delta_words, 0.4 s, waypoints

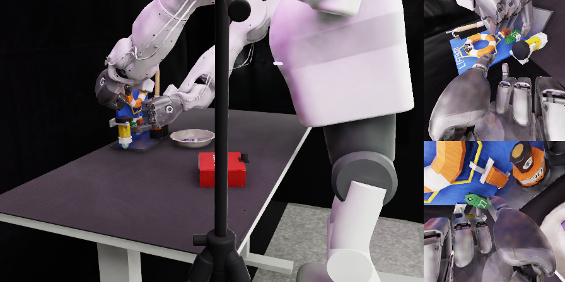R -244 320 1247, -87 37 32, 41 19 89, 27, tips -50 -78 195, -48 -115 196, -28 -78 95, -8 -81 90, 11 -88 80. L -267 211 1170, 18 56 81, -81 55 -20, 27, tips -49 81 190, -47 117 190, -28 84 91, -7 86 85, 10 93 75. Camera 391, 0 28 96, 100 0 0

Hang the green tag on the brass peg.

R left 4 down 3 away 1 tipaway 0 close 27t500500500 L right 0 open 2t500500500i500499500m500500500
